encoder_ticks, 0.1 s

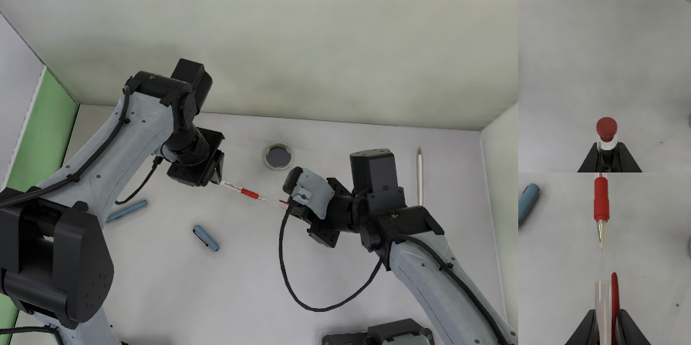R joints 7 69 35 -25 -36 -46, 251 -97 98, 32 64 -70, 89 -45 -1, 12. L joints -21 114 92 -71 18 -84, 324 48 94, -15 -27 -95, 89 -45 -1, 8. Camera 63 -19 765, 37 -2 -93, -7 -100 0
2130,2837,2441,1758,1633,1530,12,1806,3350,3100,1245,2250,1091,8

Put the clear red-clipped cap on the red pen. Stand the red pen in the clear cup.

2136,2836,2437,1762,1643,1538,0,1795,3345,3095,1253,2249,1078,0
